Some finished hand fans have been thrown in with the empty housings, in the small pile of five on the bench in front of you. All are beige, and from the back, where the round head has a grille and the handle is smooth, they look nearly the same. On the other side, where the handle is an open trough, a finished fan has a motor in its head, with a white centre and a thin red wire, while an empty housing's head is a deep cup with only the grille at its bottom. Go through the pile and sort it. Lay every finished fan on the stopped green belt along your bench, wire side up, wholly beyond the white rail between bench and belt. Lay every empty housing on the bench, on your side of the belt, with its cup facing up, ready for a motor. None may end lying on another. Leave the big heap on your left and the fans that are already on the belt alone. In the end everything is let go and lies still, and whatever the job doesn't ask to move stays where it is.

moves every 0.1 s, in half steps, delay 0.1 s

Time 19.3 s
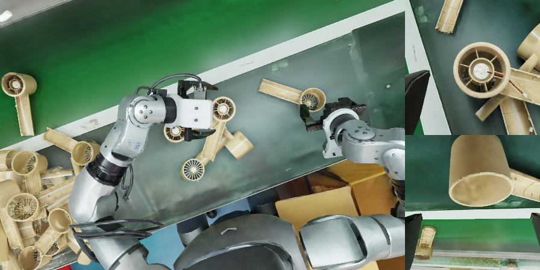C590 R563652270500588548401508485080e592611215 L504643264577563506496515401082e447619219

R503488497
R504494499
R506498501
R506500501
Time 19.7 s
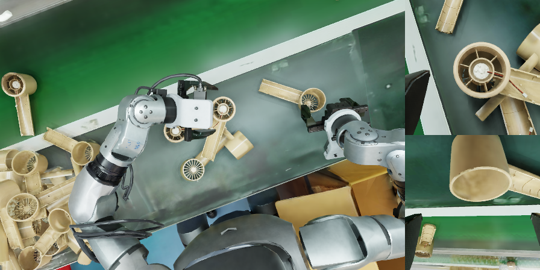C590 R563650269500588548401508485080e592610215 L504643264577563506496515401082e447619219

R507500499
R504500499
R506500501
R504500499
R506502501
R506500501
R506500501
R506500501
R506500501
R506500501
R506500501
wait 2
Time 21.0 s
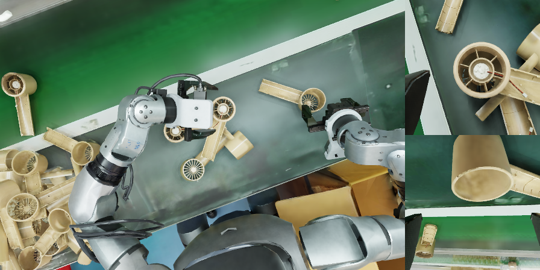C590 R564650269500588548401508486080e592610215 L504643264577563506496515401082e447619219

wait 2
R499500498498504501500 L504508502501498502500
R496498498497506505500 L510518502
R490492498490514510500 L519538505503496500500
R485490494486520514500 L526556507502494499500
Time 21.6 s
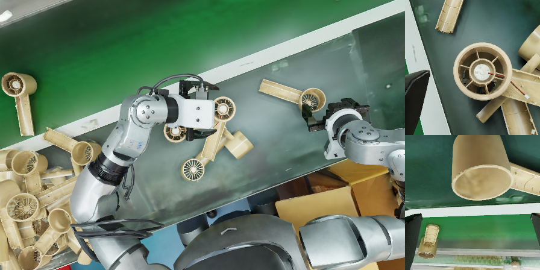C590 R563650269500588547401506488080e592609216 L505644264577563507496515401082e448620220

R481486492480528519500 L528558508
R478486489478532523500 L526554510
R477484491476534525500 L518540509
R477484491475534526500 L512532506
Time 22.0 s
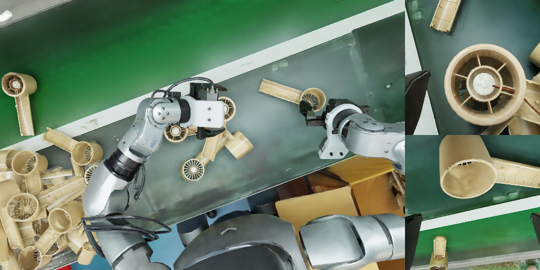C590 R560647268498592538400496503080e592604218 L510653265578563509498516401082e451624220

R475482492475534526500 L505518503501498502493
R477482491475536526500 L503510500500500500493
R477482491476536525500 L500504500500500500460
R477480491476536525500 L502504499500500500461
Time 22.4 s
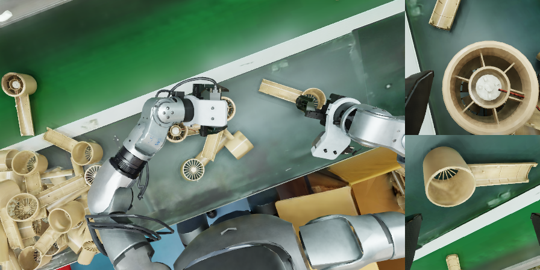C590 R557644267491596526404484524080e591600221 L511656266577563510499516401069e452626220

R475480492476534525500e495474507 L503504497500500500475
R475478495476534525500e495472507 L503504497500500500482
R473478496477534526500 L500492497500500500482
R472474500482536528500 L500480497500500500482
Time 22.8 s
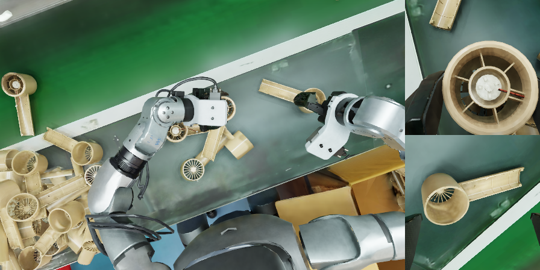C590 R553641265483598514414478546080e590596222 L511656266577563510499517401056e452625221

R475478497479536525500 L500456497
R476478496478534523500 L502438499
R476480496476534525500 L502444496
R475478497477534526500 L502460496
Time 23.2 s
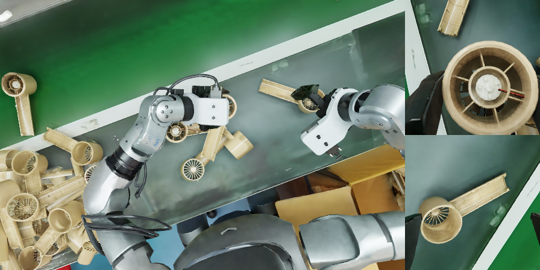C590 R549638264471596506429474565080e590595223 L511649266576564511499518402056e451623222

R475478497479534525500 L500478497
R475478497479534525500 L502488499
R473480496479534525500e499488498 L499494498
R473482496479534525500e499488496 L499496498
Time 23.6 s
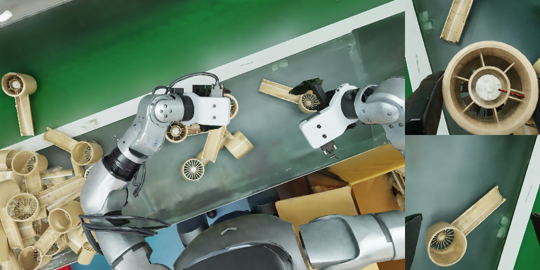C590 R545635264459591501447476581080e590594223 L511646266577564510499517401056e451621222

R472480497479534525500 L500496500
R470476501482532525500 L500496500
R473480499479534525500 L500496500
R475482497479534525500 L500496500
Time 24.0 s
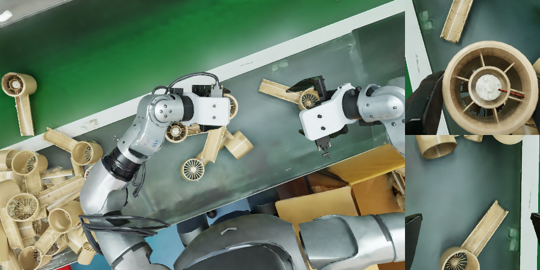C590 R541633263447585498468482593080e590593223 L511646266577564510499517401056e451621222

R475484497479534525500 L500496500
R475484497479534525500 L500496500
R475484497479534525500 L500496500
R475484497479534525500
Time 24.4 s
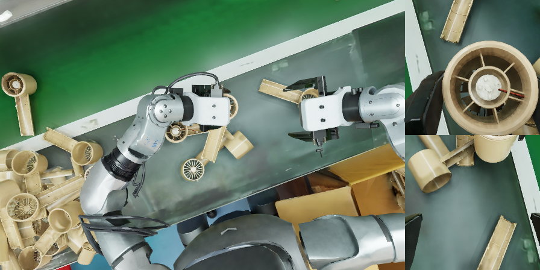C590 R537631262436576499489492599080e590594222 L511646266577563510499517401056e451621222

R477484498479534525500
R477484498479532525500
R477484498479532525500
R475486497479532522500
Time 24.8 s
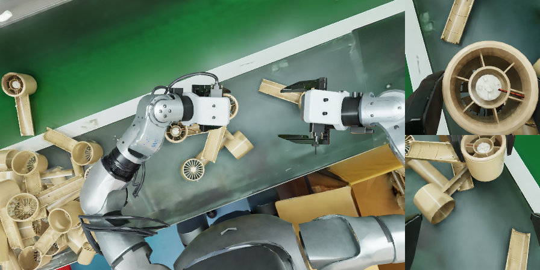C590 R534629261426567504509505599080e591595220 L511645266577563510499517401056e451621222

R483490498487522516500
R485490497489520514500
R486490499489520514500
R486488499487520516500
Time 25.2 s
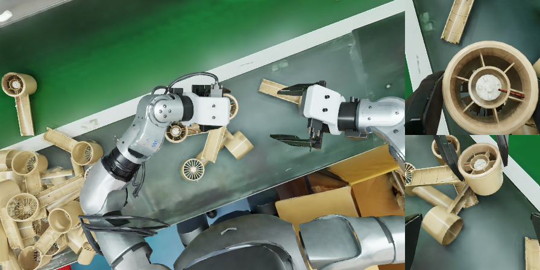C590 R531628261421560509523516596080e591596219 L511645266577563510499517401056e451621222

R486488499489518514500
R484488500489518514500
R487490500492514512500
R492492499493510511500
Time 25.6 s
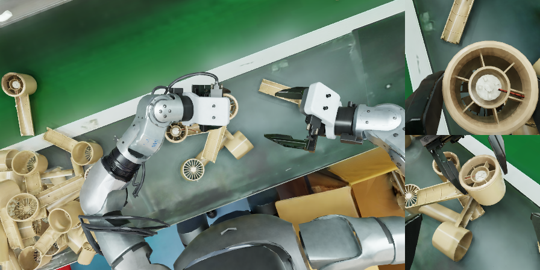C590 R528627260418555514532525591080e592597218 L511645266577563510499517401056e451621222

R496494501498506507500
R498496501
hold
hold
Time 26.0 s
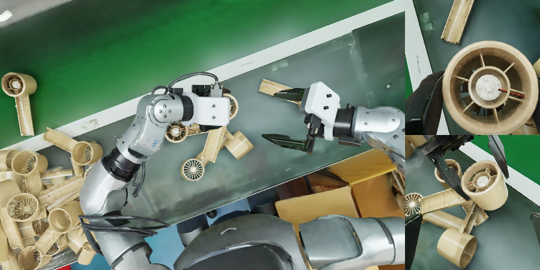C590 R528626260417553515534528590080e592598218 L511645266577563510499517401056e451621222

hold
R500502500501498502500 L496500501499496498490
R499506498503492500500 L491498505499492498490
R499518496506480501500 L479496512497480500490
R499528496510472502500 L470498517497470500490
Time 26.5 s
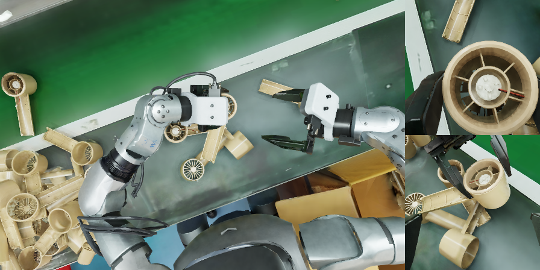C590 R527627259415552513531528591080e592598218 L510645266577563512502516401056e450620221

R501538494513464503500 L459498523497460500490
R501544492514458501500 L455496524496458498490
R503548487514456501500 L452494526496454498490
R503550485514454501500 L452494526496454498490
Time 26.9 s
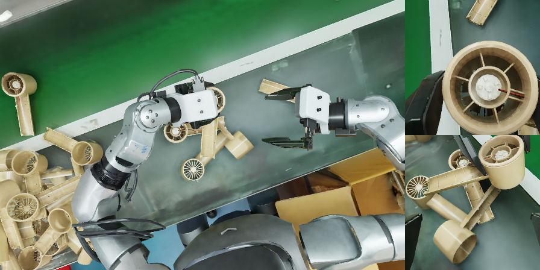C590 R527632258413550498510522597080e591598221 L503644270572563528524515404056e447620219

R505550483513456503500 L452494526496454501490
R506554482511456501500 L450496528496454501490
R509560480507456499500 L447498527496452501490
R509564477507456496500 L447500527497452500490
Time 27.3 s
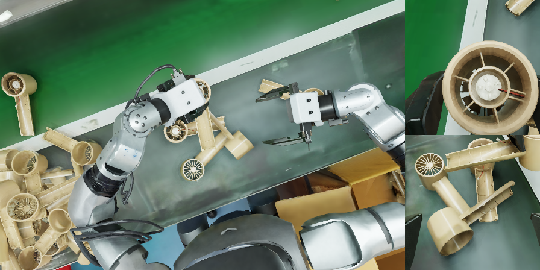C590 R525638257415548480483511598080e588601228 L494643275562564545549513414056e446621217

R511564478508454494500 L446502526497452500490
R511558478512454496500 L449504526496452498490
R509554482513454497500 L447506527494452499490
R510552484513456497500 L446508526494452499490
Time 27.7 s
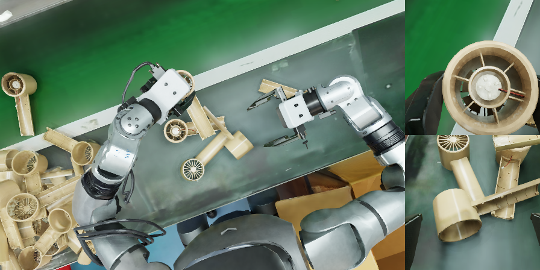C590 R525647254422549461457505590080e585613233 L486642280547565560571512431056e446623216

R508542488513460497500 L442514527496452501490
R508536488510466497500e477510526 L443518526496452501490
R506524492509476498500e485494523 L443518526496452501490
R506518492506482498500 L442520524494452499490
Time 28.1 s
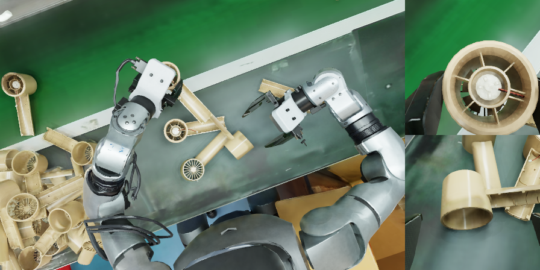C590 R526654252432552448439499579080e580619236 L477644284530566569588510453056e450626218

R502508493501490502500 L439524524494452502490e518510509
L439526524494452502490e518508509
Re499482511 L445528524494452502490
Re500476513 L450524528497454500490
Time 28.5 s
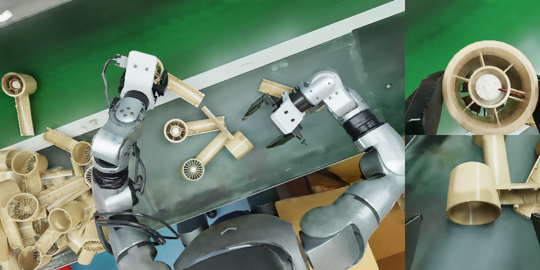C590 R527656251435553445434499576080e579618238 L467647288509569572597509479056e454628220

R499496498 L446526526496452501490
R497498497 L441524525498450504490
R497496500 L443526526498452504490e520496515
R497496503 L441526525498452504490e515488516
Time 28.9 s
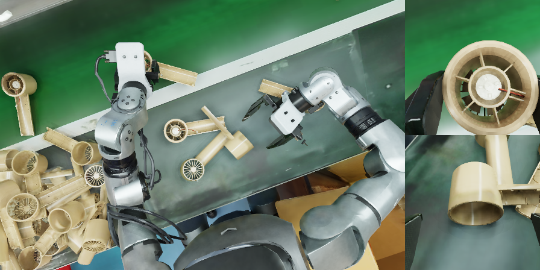C590 R527656251436553444434499575080e579616239 L459652292490570570600508506056e459629223

R497496503 L448530525497456503490
R498496501e499480508 L457536520497460503490
R498496501e499478511 L470546514498474504490
L479552506499486506490
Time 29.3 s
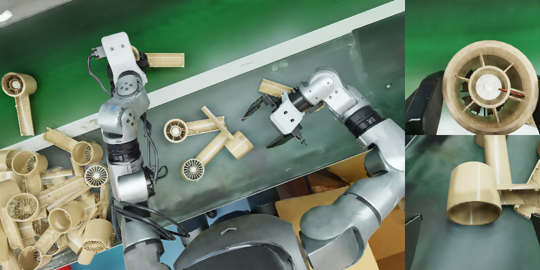C590 R527656251436553445434498575080e579615240 L451657296474572564595507531056e462628225

L491542505501496507490
L501534504499500506490
R498496504 L504516505499502506490
R500496503 L504508502499502506490
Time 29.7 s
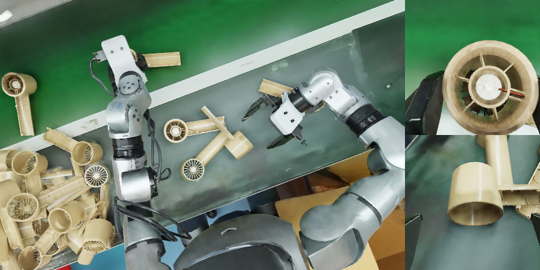C590 R527656251436553444434499575080e579613241 L449664296470572562593508536056e463629225

L504500502501504507525
Re498486507 L503500503502504506525
Re498484507 L504500505502504506519
L503500503499502506500
